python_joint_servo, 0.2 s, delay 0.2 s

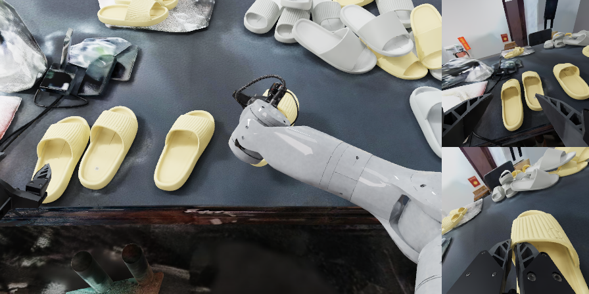R joints -29 -46 17 -82 113 -18 -63, 640 -309 111, 74 -38 -55, -64 -65 -40, 4. L joints 77 -54 -85 -111 -16 46 -21, 560 215 197, 86 -32 -40, -43 -87 -24, 78. Camera 87 -29 756, 57 -18 -80, -30 -95 0
right.servo_j([-0.505, -0.807, 0.298, -1.438, 1.980, -0.307, -1.106])
right.gripper.move(0.004)
left.servo_j([1.341, -0.949, -1.488, -1.938, -0.273, 0.807, -0.371])
left.gripper.move(0.078)

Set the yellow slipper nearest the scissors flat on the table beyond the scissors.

right.servo_j([-0.527, -0.693, 0.324, -1.391, 2.035, -0.211, -0.947])
right.gripper.move(0.000)
left.gripper.move(0.079)
